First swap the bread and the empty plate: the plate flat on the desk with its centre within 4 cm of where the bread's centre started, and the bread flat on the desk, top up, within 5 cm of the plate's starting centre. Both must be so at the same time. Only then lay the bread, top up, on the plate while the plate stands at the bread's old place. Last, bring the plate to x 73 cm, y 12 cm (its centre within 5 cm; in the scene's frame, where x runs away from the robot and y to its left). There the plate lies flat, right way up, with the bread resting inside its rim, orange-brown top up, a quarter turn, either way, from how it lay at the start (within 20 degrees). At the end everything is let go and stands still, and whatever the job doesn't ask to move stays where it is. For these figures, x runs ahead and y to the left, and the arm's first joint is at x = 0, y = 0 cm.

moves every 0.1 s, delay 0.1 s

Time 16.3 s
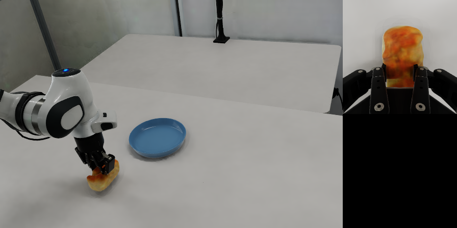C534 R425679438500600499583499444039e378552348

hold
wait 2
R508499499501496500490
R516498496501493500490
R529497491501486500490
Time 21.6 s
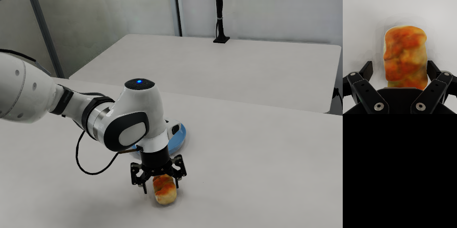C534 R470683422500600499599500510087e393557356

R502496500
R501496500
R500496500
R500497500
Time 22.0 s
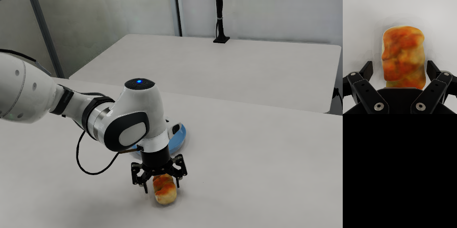C534 R471683422500600500599500510087e393557356

R499498499
hold
hold
R499500498
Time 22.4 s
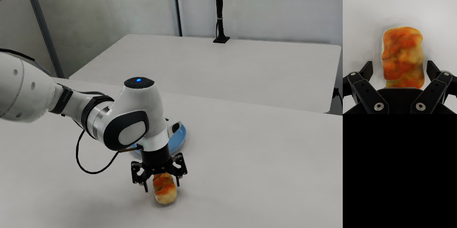C534 R471682422501600500599499510087e392556355

R499501498
R499500499
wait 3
R500489499
R500479499
R498459502
R495443504
R489448516499500497491
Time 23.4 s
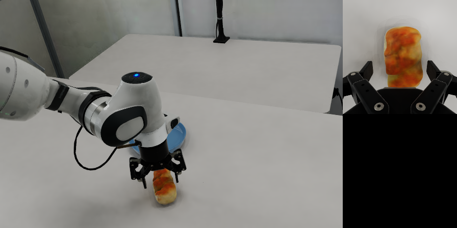C534 R471676423501600502599499511087e390555353

R482461527498500494491
R478478533497501493492
R475492537497501492492
R477500539497502491492
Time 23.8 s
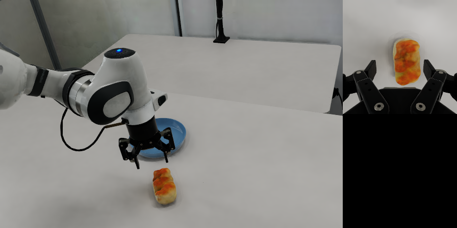C534 R466664431505600504599495512078e385553349

R480502540498502490492
R482503542499502490491
R482505544499502489491
R483506544500502489492
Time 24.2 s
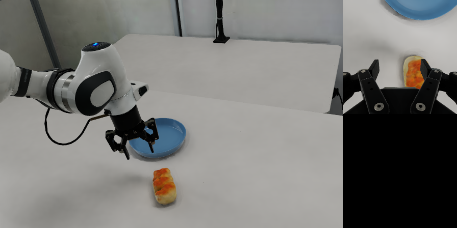C534 R457663441512599503598487512065e383553350

R484507547500502489492
R484506549500502489492
R485506550500502489491
R485505551501502489491
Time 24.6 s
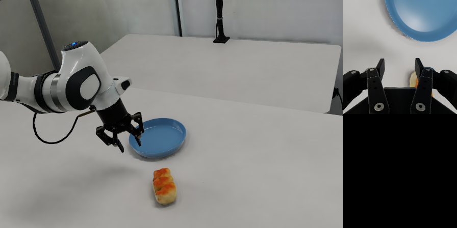C534 R449664452521598503597479512053e382554354

R485506552501502489491
R485506552501502489492
R486507551501502490492
R488508547501502490492
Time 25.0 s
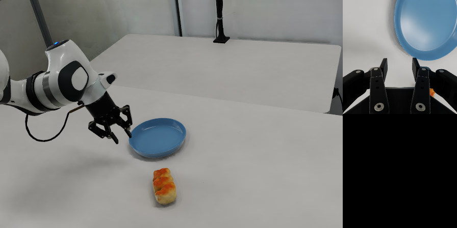C534 R442664464530595504595470512044e381556360

R492508542500503491492
R495508536500503492500
R497507530499503493500
R501505522499503494500
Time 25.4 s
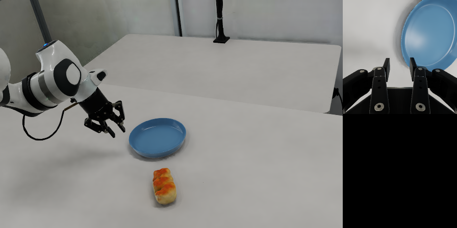C534 R437666474536593506593464511036e381558366

R504507517499503495500
R506509513499503496500
R507511511498502496500
R507512512498502496500
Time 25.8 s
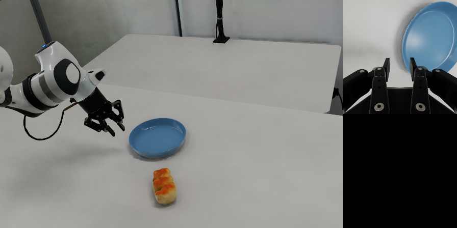C534 R436667477537593506592462511036e382560369

R508512512499502496500
R508512513499502496500
R507510512500502496500
R506508512500502496500
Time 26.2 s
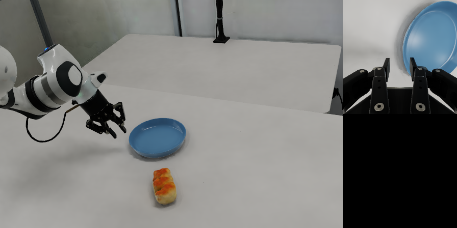C534 R437670478538592505592462511036e382561370

R506505511500502497500
R505504511500502497500
R505503511500502497500
R505504510500502497500
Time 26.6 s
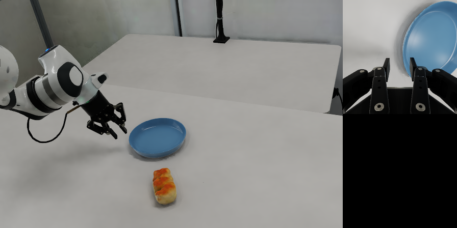C534 R437670478538592504592462511036e383561371

R504504508500501497500
R502503505
R501501503
hold
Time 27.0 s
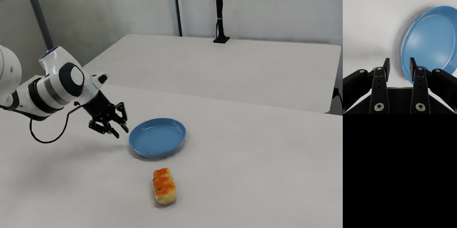C534 R438672481540591505591459510036e383563373

R501498498
R501498497
R501499497
R500499497
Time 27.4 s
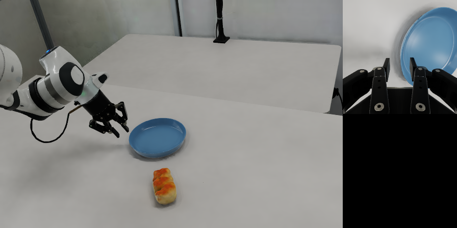C534 R438672481541591504591459510036e383563374

R500499498
R499499498
R499499498
R499499498
R503507498
R508515498
R511524498
R513531500
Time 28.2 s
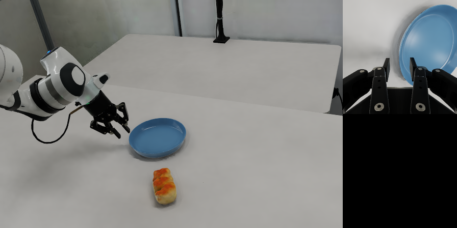C534 R440673480541591503590459510036e383563374

R510530504
R508526506
R505517507503499501464
R503510507503499501464
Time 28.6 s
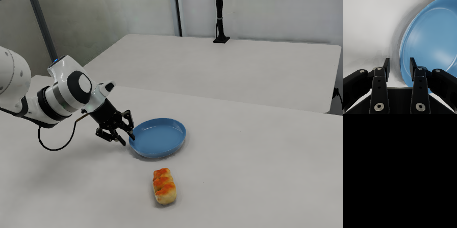C534 R442680479542591501590459510035e385566377

R502506508503500501466
R502504508503500501483
R502505507503500501500
R502505507503499501500
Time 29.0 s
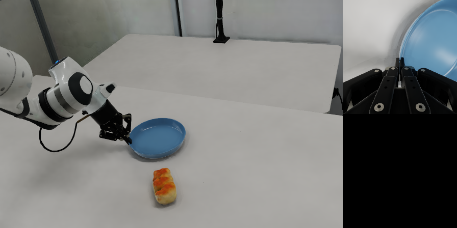C534 R443680479542591501590458510003e385566378

R502505507503499501500
R501505505
R500505503
R499505502
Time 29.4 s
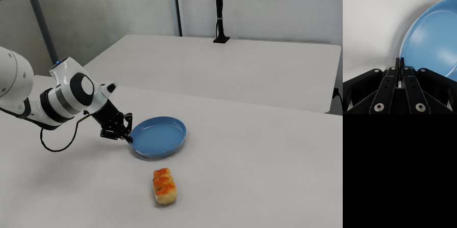C534 R443680481541591504590459509003e385566378

R499505501
R498494500
R497484499
R494474496
R491465493
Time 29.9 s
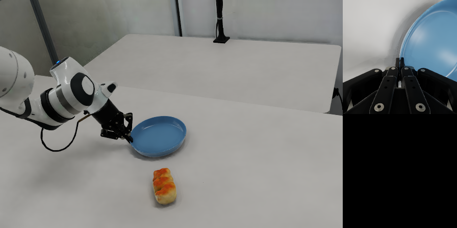C534 R443680481541591505591459509003e386566378

R492467491
R493473488
R494480487497500501497
R494486486497500502497
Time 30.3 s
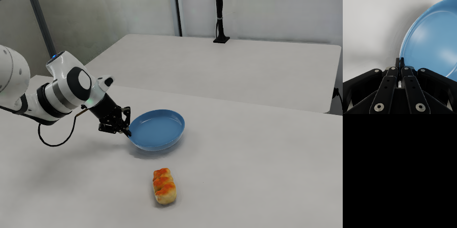C534 R443674483542591507590458509003e385565376

R494488486497500502497
R494488486497500502497
R494489488497500501497
R494492491
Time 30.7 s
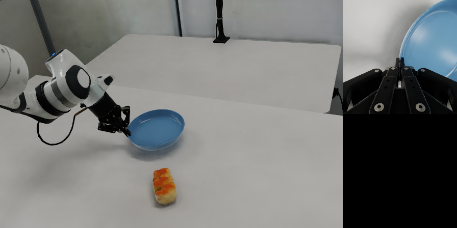C534 R442673481541591505590458509003e384564375

R496496494
R498500497
hold
R501502501
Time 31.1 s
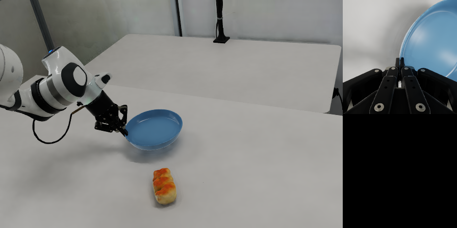C534 R441671479541591504591459510003e384562373

R501501502
R501501503
R501501503
R501501503
R501501503
R501501503
R501501503
R492501494
R483501486
R473500476
R465498467
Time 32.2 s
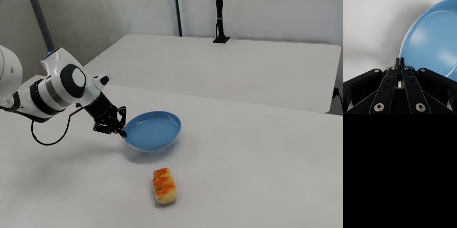C534 R439672478540591503591460511003e383562372

R462495461
R470493466
R471493465503500498497
R470494465503500498497
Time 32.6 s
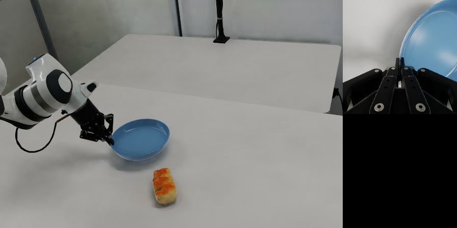C534 R429673470539592502591461511003e379558366

R466496462503500498497
R472496469503500498497
R471495469503500498497
R470495468503499498497
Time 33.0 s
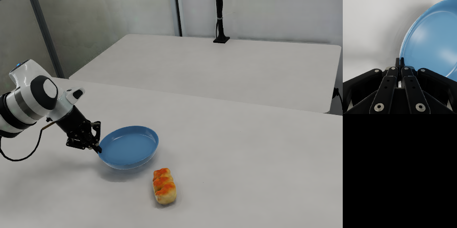C534 R419673460539592501592461510003e375554357

R467496464503499498497
R474496470503499498497
R473495469504500497497
R472495467504500497497
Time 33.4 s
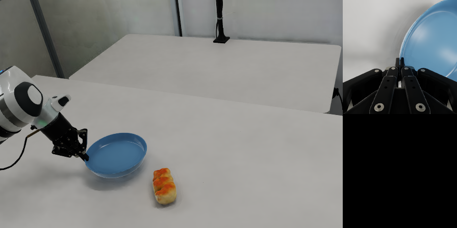C534 R410673452539592501592461511003e372552350

R467496464503500497497
R474495470503500498497
R476500471503500498497
R480505473503500498497
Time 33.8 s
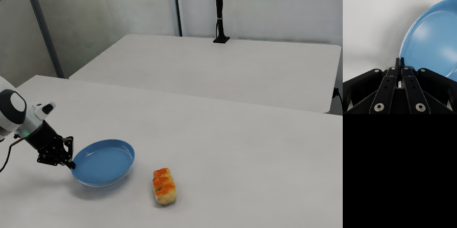C534 R402673445539592502591461511003e370550343

R481508474502500498497
R482509478503500498497
R486506485503500498497
R492507491504500498497
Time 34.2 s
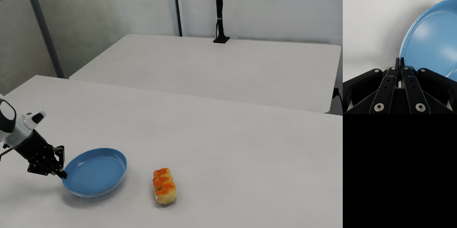C534 R397675438539592501591461511003e368550339

R496507495504500498497
R499509497504500498497
R500509499503499498497
R500510500503499498497
